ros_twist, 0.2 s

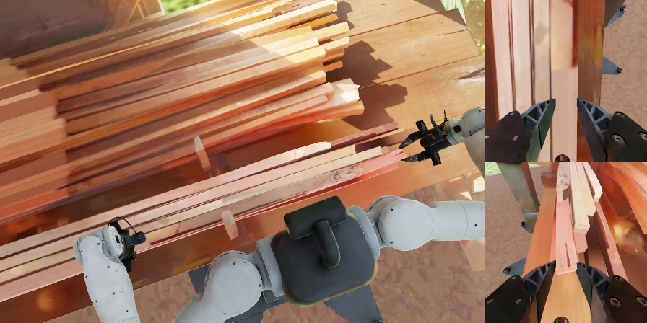R 197 -444 112, 4 66 -75, 100 -1 4, 32. L 194 466 144, 2 -12 -99, -100 -1 -2, 31. Camera -4 181 1514, 24 -8 -97, -33 -94 0

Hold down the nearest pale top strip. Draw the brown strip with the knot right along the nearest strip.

right_twist: {linear: {x: 0.000, y: 0.000, z: 0.000}, angular: {x: 0.00, y: 0.00, z: 0.00}}
right_gripper: {position: 0.020}
left_twist: {linear: {x: 0.001, y: -0.058, z: 0.000}, angular: {x: 0.00, y: 0.00, z: 0.00}}
left_gripper: {position: 0.021}
